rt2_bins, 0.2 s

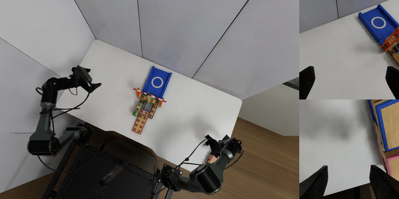R 244 -452 95, -21 14 -97, -50 -86 -2, 57. L 314 317 298, 63 -32 -71, -45 -89 1, 98. Camera 153 -96 1151, 20 10 -97, 42 -91 0

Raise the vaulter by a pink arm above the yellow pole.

0 98 106 127 124 142 168 109 129 127 129 129 128 126 3
